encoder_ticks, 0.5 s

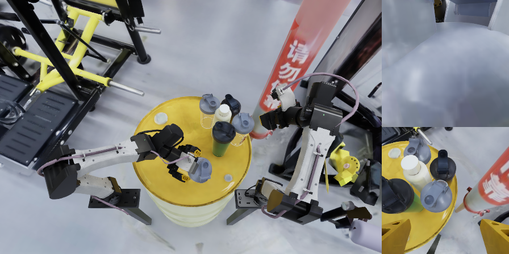R joints -21 63 85 -81 -33 -41, 234 -302 324, 59 36 -72, 51 -86 -1, 73. L joints -60 76 48 -24 34 52, 89 -25 158, -21 -73 -65, -86 46 -24, 82. Camera -199 -17 986, 49 0 -87, 0 -100 0
1811,2769,3017,1124,1675,1578,73,1365,2908,2599,1780,2429,2638,82

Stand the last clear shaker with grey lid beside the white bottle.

1811,2769,3017,1124,1675,1578,74,1444,2792,2331,2178,2413,2282,72
